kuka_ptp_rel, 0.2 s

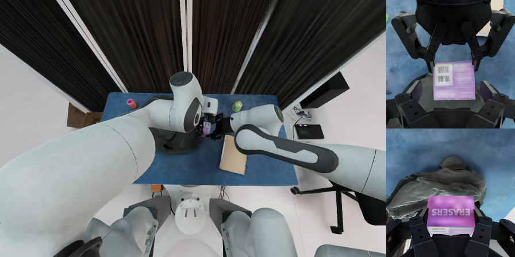R joints 96 -46 -95 -150 -11 158 59, 454 -78 160, 7 66 -75, -99 10 -1, 57. L joints -24 4 -5 -130 -22 138 40, 462 -47 197, -3 -27 -96, -99 13 0, 85. Camera 187 1 848, 36 0 -93, 4 -100 1

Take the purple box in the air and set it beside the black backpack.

R: PTP_REL {A1 0.03, A2 0.08, A3 0.01, A4 0.10, A5 0.11, A6 0.03, A7 0.08}
R: GRIP(46.4)
L: PTP_REL {A1 1.13, A2 -2.75, A3 0.91, A4 0.05, A5 -1.06, A6 -3.71, A7 -1.28}
L: GRIP(84.7)
